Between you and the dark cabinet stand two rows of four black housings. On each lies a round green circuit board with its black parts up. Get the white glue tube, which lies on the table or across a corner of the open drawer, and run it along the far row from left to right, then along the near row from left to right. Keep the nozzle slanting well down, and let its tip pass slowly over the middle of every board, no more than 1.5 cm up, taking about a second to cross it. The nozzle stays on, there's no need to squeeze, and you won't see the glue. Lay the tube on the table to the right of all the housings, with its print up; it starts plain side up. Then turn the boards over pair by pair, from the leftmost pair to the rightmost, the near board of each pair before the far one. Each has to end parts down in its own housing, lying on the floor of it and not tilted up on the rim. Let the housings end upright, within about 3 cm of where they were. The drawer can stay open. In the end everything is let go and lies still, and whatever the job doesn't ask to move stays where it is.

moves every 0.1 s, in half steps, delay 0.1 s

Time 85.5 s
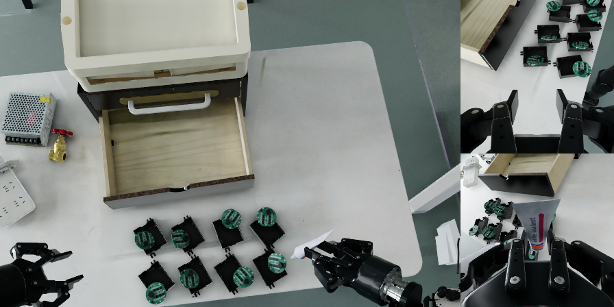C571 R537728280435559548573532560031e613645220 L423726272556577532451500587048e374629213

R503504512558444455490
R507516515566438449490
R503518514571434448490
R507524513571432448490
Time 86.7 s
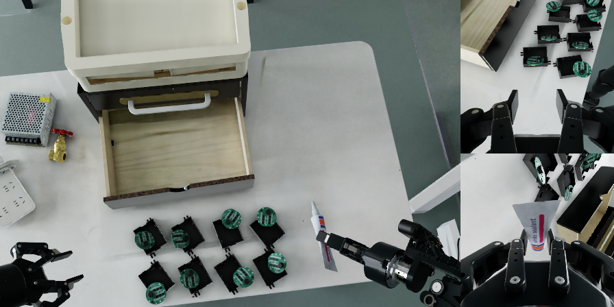C571 R547744288438564544428431498031e609651228 L423726272556577531452499588048e374629214

R529530535568428449490 L540526483506532529488
R527524538566430453490 L572534476509556539483
R525524536562434455490 L587546467510572551489
R517520534547450466490 L603550466506586551489
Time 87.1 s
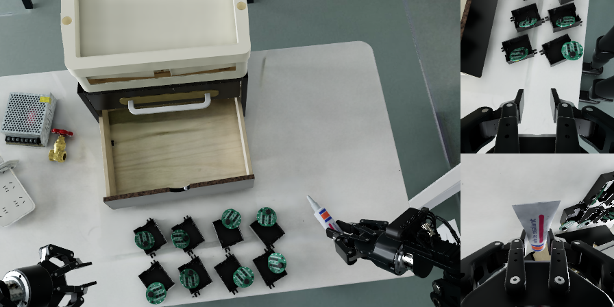C571 R554750294439566543428476435031e606655233 L433735267538590519488485598029e380631225

R510520527534464475490 L610552461498592548494
R503524514519478486490 L597550466493586540500e627520643
R498528506506492497490 L585546469489576531500e643510618
R494530500 L554540482492552521500
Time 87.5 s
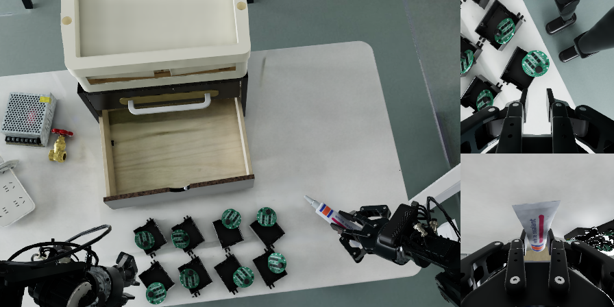C571 R556755298439566544438495422031e603658236 L451745260515599498548495588024e397636248

R494530496 L537534489495532512500
R494520496 L514522495498514506500
R496512498 L506512497e529492512
R496506498500498500514 L500506498e517488507
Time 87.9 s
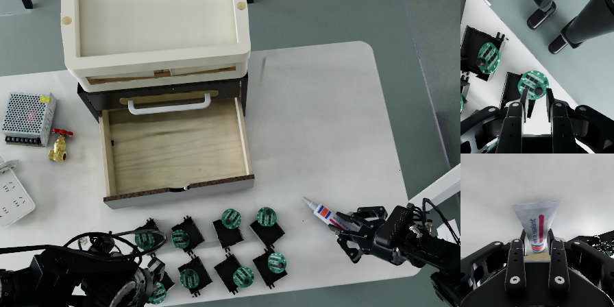C571 R556759297439566544438495422031e601662237 L455750258509599494559500580024e410637256

R496504498500498500506
R496502498
hold
hold
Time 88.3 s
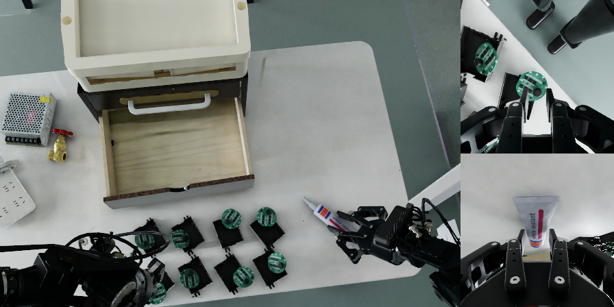C571 R556759298439566544438495422037e601662237 L455750259509599494560500580024e411637257

hold
hold
R498500500500500500517
R500500500500500500517
R500500500500500500511
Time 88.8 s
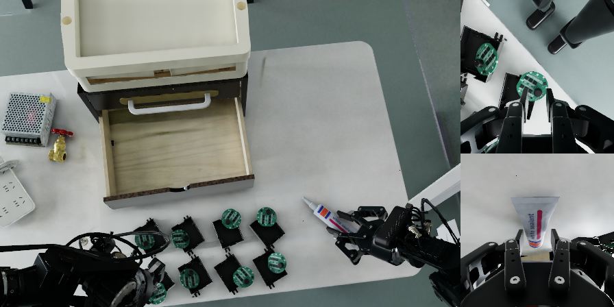C571 R555759297439566543438495421051e601662237 L455750259509599494560499580024e411637257

hold
hold
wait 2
R500496500
R502494500
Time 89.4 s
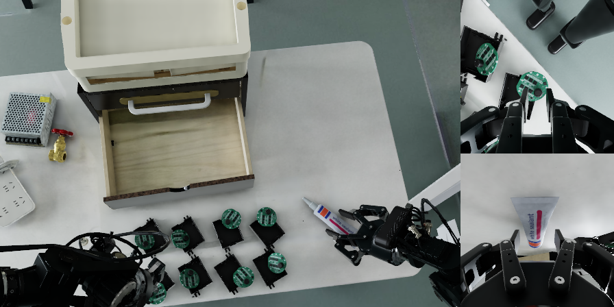C571 R555759297439566543439494421053e602661237 L455750259509599494560499580024e412636257

R510470497
R517446491 Le512488505
R523432492 Le514486505
R525434494
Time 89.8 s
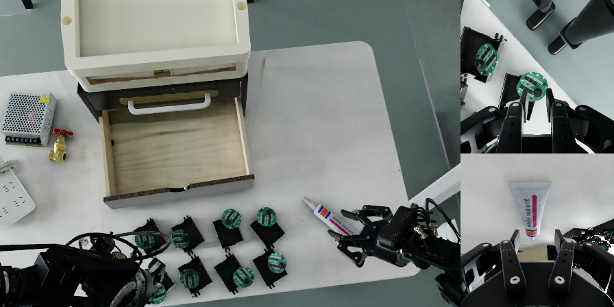C571 R556750295438566543439494421053e605655236 L455750259509599494560499580024e412636257

R518456498
R512478501
R506494500
R504498500
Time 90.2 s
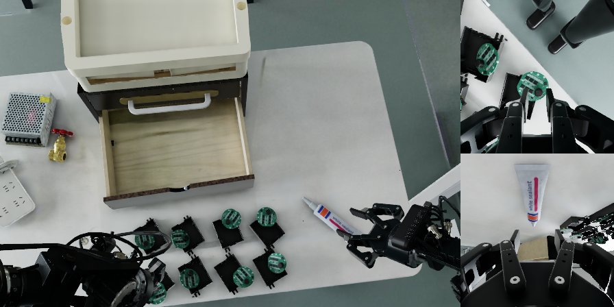C571 R558745295439566543439495421053e608649234 L455750259509599494560499580024e413635257

hold
hold
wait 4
R488496497502498500500 L500504500
R477492492502496500500 L500508498
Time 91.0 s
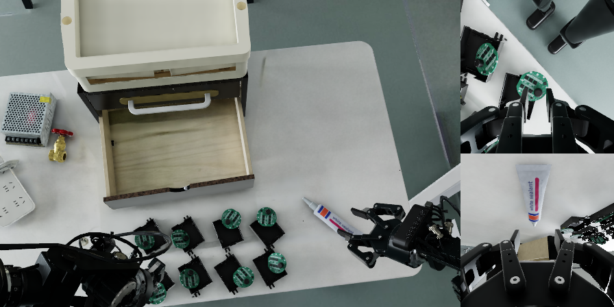C571 R558744295439566544439495421053e608649234 L455750259509599494560499580024e413636257

R443482481506490500506 L500518496
R420474473508486501506 L500526496
R391464465510482505507 L500528496
R379460462514480505500 L500528494
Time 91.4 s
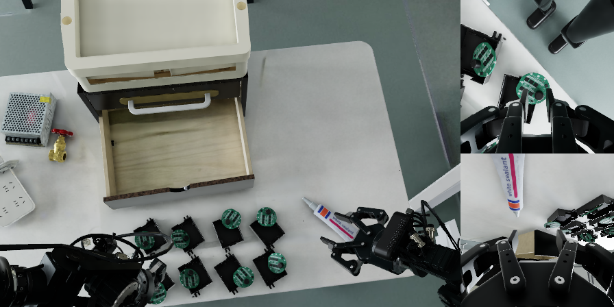C571 R543740290435564542446500416059e608648234 L456754259509599495560499580024e414638258

R369458457514478505500 L499518494
R367458455514478505500 L498510496e512502503
R367456457513478507500 L500504498e510496503
R367458455513478507500
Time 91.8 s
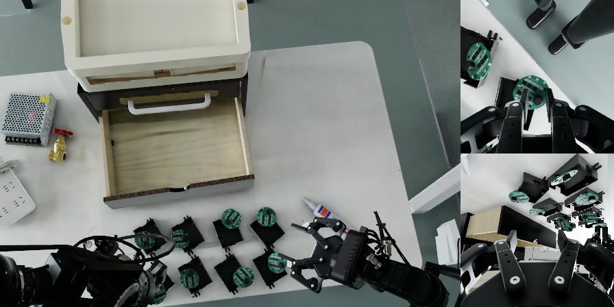C571 R519732282428558538458508409061e606649237 L456756258509599494560499580024e415639258

R385464462512482505500 L500504498500500500483
R402470466510486505500 L500504498500500500483
R438480479506490504500 L498500498500500500487
R463488485502492504500
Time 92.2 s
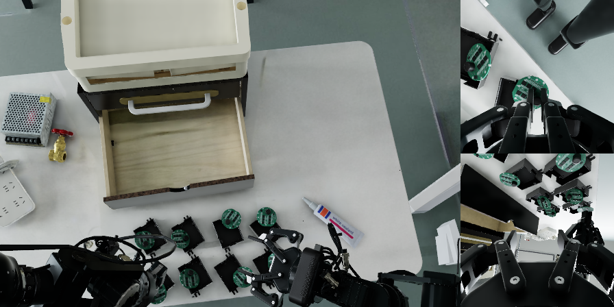C571 R500726276423554535467513407061e602654242 L456756258509599494560499580011e416639258

R484496495 L498496500
R492498497 L498494498
R496500498 L498484500
R496500498 L500472502500502498490
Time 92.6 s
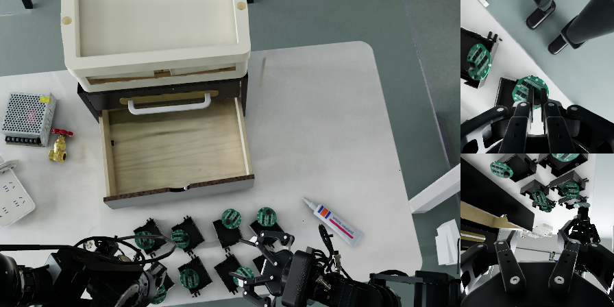C571 R499726276423553534468514406061e600655244 L455755258509599494560499580011e415637258

R486504499e486500519 L512464519499516488490
R476508502e478506526 L524462530500530478490
R453510508 L535456557507548464490
R439518509 L546450570510562453490e487478493
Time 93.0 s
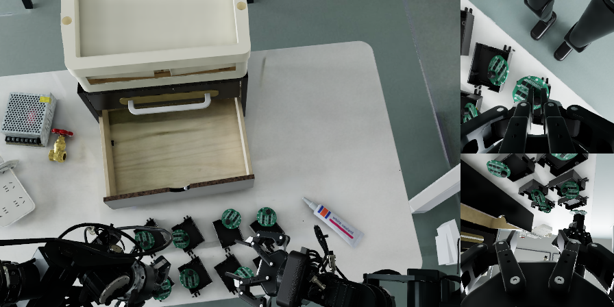C571 R495728276423554534468514406061e596657247 L462747263524596490576487564011e413633257

R431522506 L548448580516564449490e486496495
R429522506 L548450578520562448504
R444516503 L537464559517542459500
R456510500 L523478542514526471490
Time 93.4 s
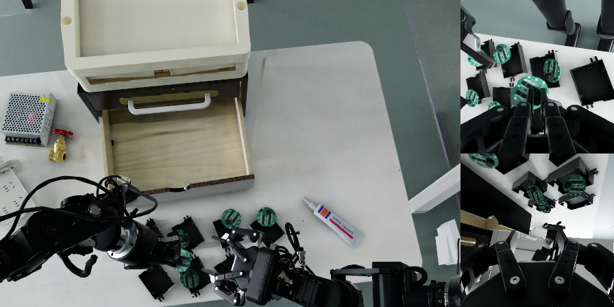C571 R483732278423553534468514406061e588663252 L471736277551584485585453524011e411634256

R478506500e477504516 L515490517507514485490
R490502499e487496513 L505498506500504494504
R496498502 L502500498500502498490
hold
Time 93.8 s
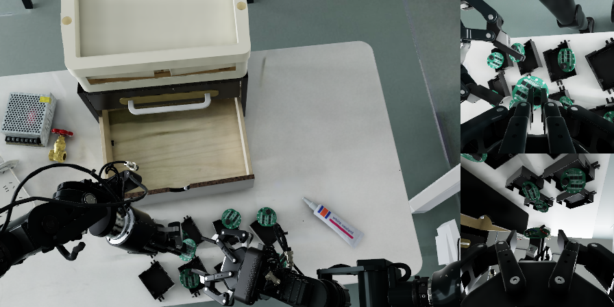C571 R480733278422553534469514406061e585664254 L473735280556581484582446517011e410637256

L500502498500500500504
L500502500500498500490
hold
hold
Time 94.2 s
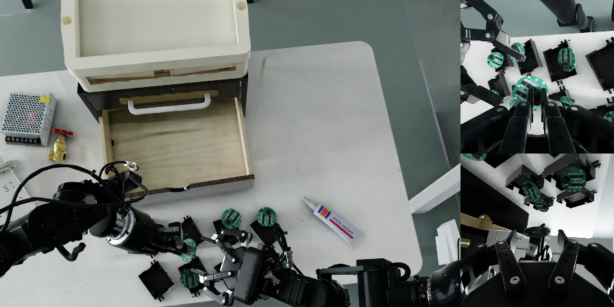C571 R480733278422553534469513406061e584664254 L473735280557581485582446517011e410637256

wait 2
R494504503
R488508505 L500500500500500500504
R477514508
R467520511 L500500500500500500490
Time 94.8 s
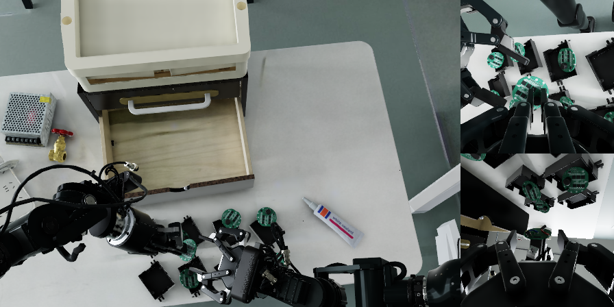C571 R478735279423553534468514406061e582666255 L473735280557581485582446517011e410637256

R473516508
R482508502 L500500500500500500504
R492504499
L500500500500500500490
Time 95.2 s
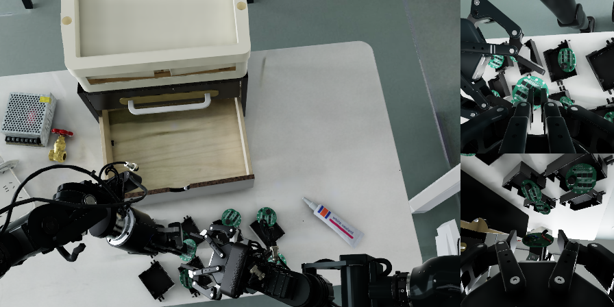C571 R474737281422553534468514406061e579668256 L473735280557581485582446517011e410637256

R498500498500500500472
R500500500500500500472 L500500500500500500504
R500500500500500500482
R500500500500500500492 L500500500500500500490
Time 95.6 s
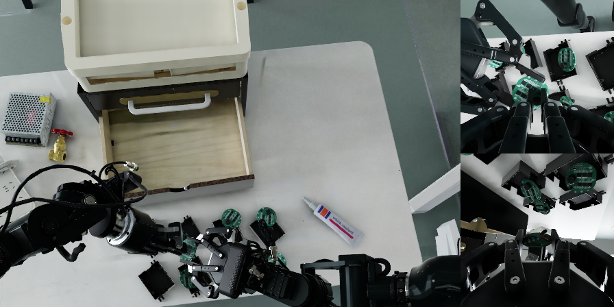C571 R474737281422553534468514406042e578668256 L473735280557581485582446517011e410637256

R500500500500500500492 L500500500500500500514
R500500500500500500492 L500500500500500500507
L500500500500500500505
hold
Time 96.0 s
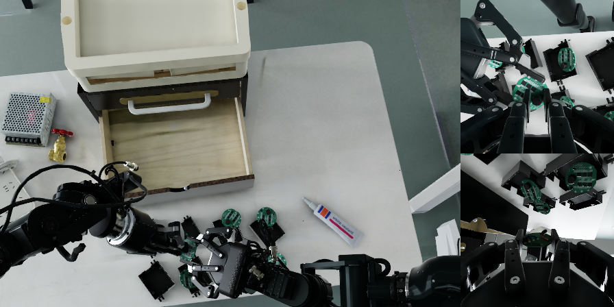C571 R474737281422553534468514406042e578668256 L473735280557581485582446517018e410636256

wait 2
L492486501
L482472502
L467454509502502502500
Re495492508 L457444512
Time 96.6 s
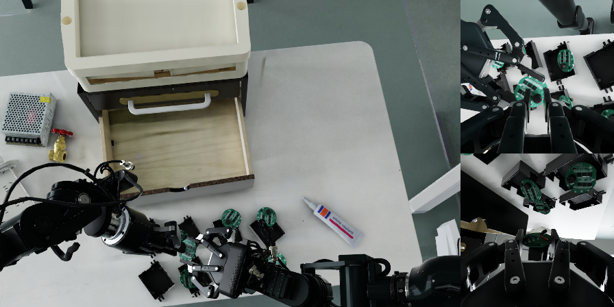C571 R474737281422553534468514406042e578668256 L470730279556581484583446517018e408634255

R496502498490506503490e496500504 L459466515516518505500
R492502497479514508490 L463496513527532508500
R487510489454528518490 L469524511537554511500
R484516481436540525490 L463542515547572516500e513504507
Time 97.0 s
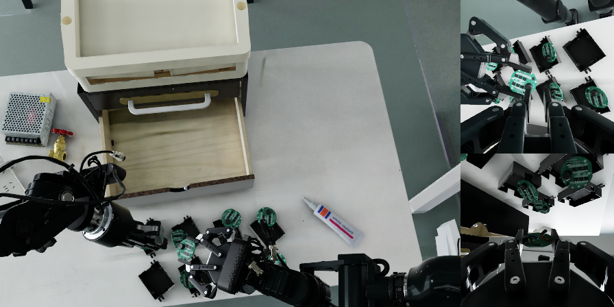C571 R473738280423554533458495409042e578671254 L461729282547587486586451487018e406630254

R476516478421552530490 L461554513548586522505e529504514
R472520472411558533490 L459556511546594526505
R470520471409560535490 L467550511534588523500
R470520471409560533490 L467548507526578524500
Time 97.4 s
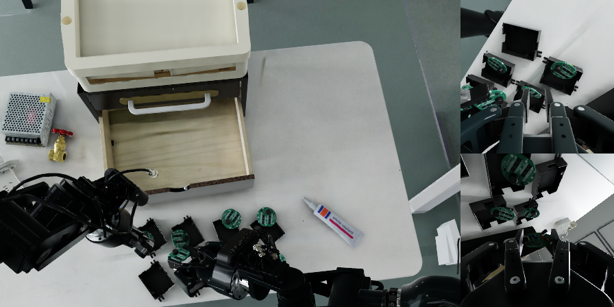C571 R468740277423556531437438454042e576680246 L452740284525597493562479425022e410631256

R470520473409560533490 L477542508519556518500
R470518473409560533490 L488536503509536511500
R470520475409562531490 L494524501503516506500
R470518475409562529490 L498514498
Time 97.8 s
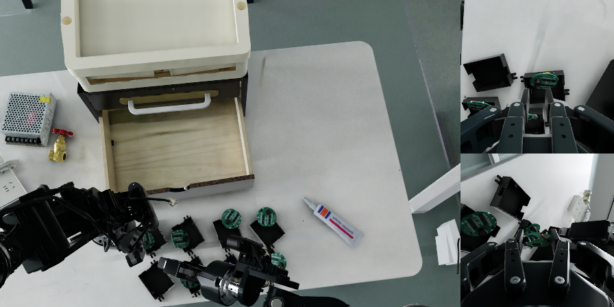C571 R463743274423557529451418531042e571690235 L449747286514599497539491408022e416633258

R468518475407562528490 L500506500
R468516475407564530490e454528454
R468518475409564529490e453522460
R469518481413562527490
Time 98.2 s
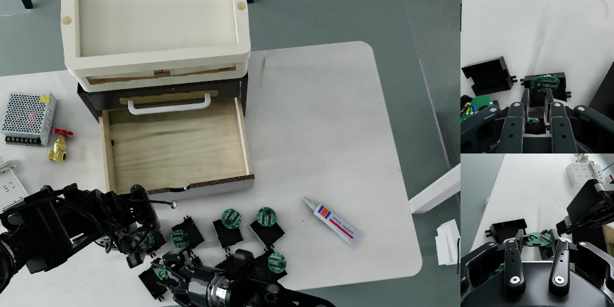C571 R458747271424559527496455589042e562696224 L449748286514599497539491408022e417634258

R471518484426552524490
R474522480438542519490e464508479
R483526485461526511490e486500505
R493530491482510504490
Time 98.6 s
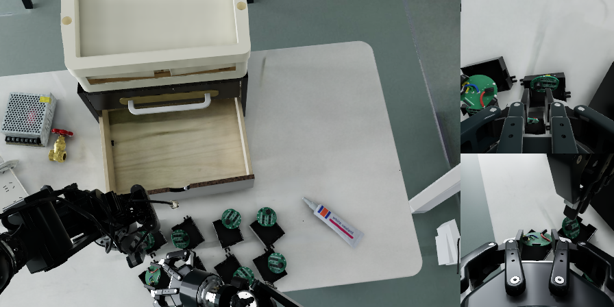C571 R454751268424560525530498595042e555699218 L449748286514599497539491408022e417634258

R496524496492504501490
R496518496
R494508496e508494525
R496504496e510494527
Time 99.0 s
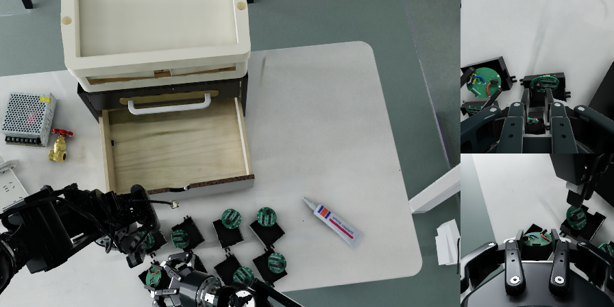C571 R453755268424560525532502595042e555698220 L449748286514599497539491408022e417634258

hold
hold
R498502496
R498502496
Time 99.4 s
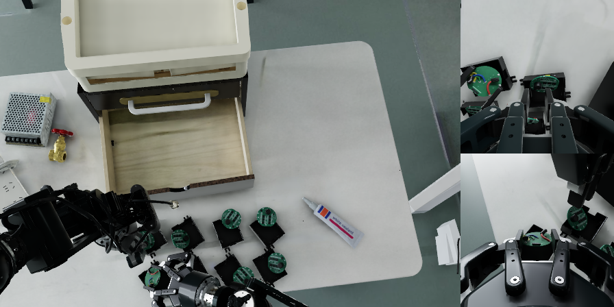C571 R453755268424560525532501595042e555698222 L449748286514599497539491408022e417634258

hold
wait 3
R502500500
R504502500
R504502500
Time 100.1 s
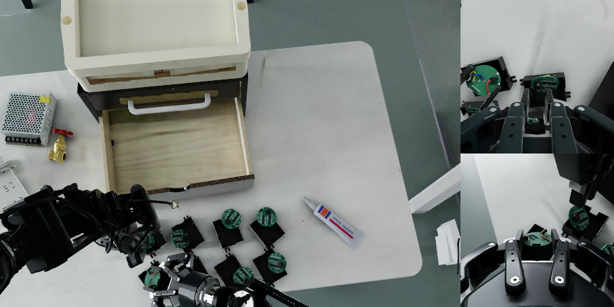C571 R453756268424560524532501595042e556698223 L449748286514599497539491408022e417634258

R504500498e513494517
Re513494517
R503498506
R500498504502500500514 L502506500
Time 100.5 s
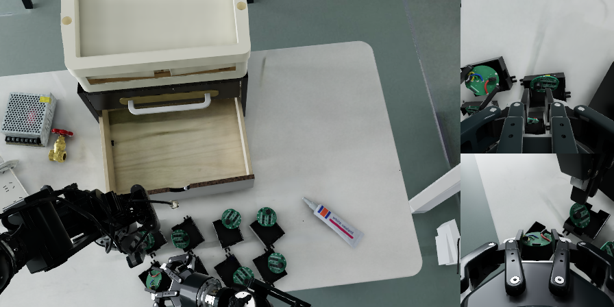C571 R454756268424561524531502595042e557697225 L449748286514599497539491408022e417635259

R498498502502500500510 L504512502
R500498502500500500507 L510526501
L514536501
R504486498e515492517 L514536499
